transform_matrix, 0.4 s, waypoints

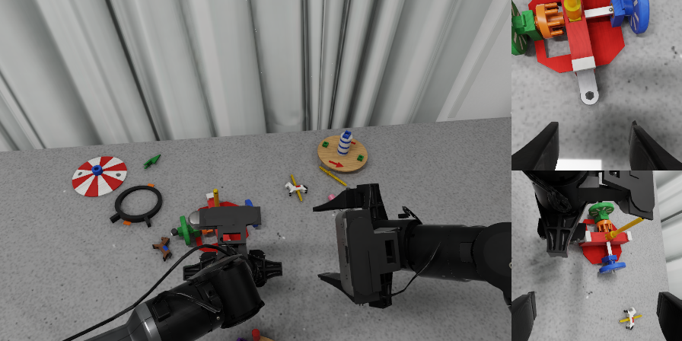R 244 -152 220, 48 59 -65, 81 -1 59, 84. L 292 -21 89, 54 1 -84, -4 -100 -3, 46. Camera 2 -30 654, 66 -7 -75, -10 -99 0
right matrix: -0.341 0.811 0.476 0.244 0.808 -0.006 0.589 -0.152 0.481 0.585 -0.653 0.220; gripper: 0.084
left matrix: 0.839 -0.036 0.542 0.292 -0.046 -0.999 0.005 -0.021 0.542 -0.030 -0.840 0.089; gripper: 0.046

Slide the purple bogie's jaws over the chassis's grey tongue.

right matrix: -0.340 0.811 0.476 0.244 0.808 -0.006 0.589 -0.152 0.480 0.585 -0.653 0.220; gripper: 0.085
left matrix: 0.839 -0.404 0.364 0.190 -0.380 -0.914 -0.139 -0.016 0.389 -0.021 -0.921 0.090
